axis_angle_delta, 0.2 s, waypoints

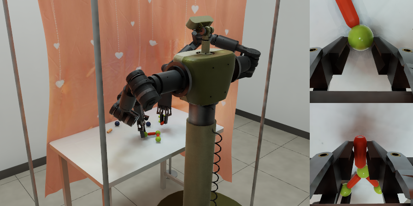R 378 -75 70, -7 10 -99, -96 -27 4, 17. L 386 87 26, -12 -12 -99, -69 72 0, 33. Camera -988 1149 863, 72 -60 -34, -64 -77 0

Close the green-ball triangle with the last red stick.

right position: -1.3 2.5 0.5; rotation: 0.03 0.03 -1.00 13.6; gripper: 0.3
left position: 0.1 0.1 0.1; rotation: 0.06 0.97 0.25 0.6; gripper: 2.2
